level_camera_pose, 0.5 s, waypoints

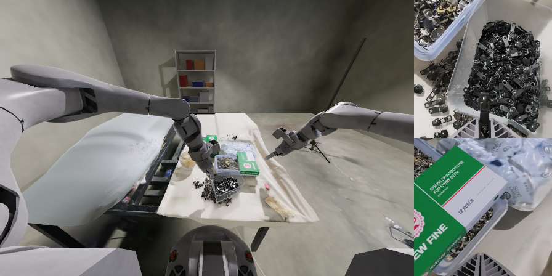R 378 476 571, -29 87 39, 81 1 59, 0. L 21 489 435, 26 95 17, 54 0 -84, 8. Base. Camera 621, 0 50 87, 100 0 0
R594619393471587539581501559000 L505622359526595517554500416008 B500500500

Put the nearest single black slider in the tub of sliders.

L528630362532592520552501415000
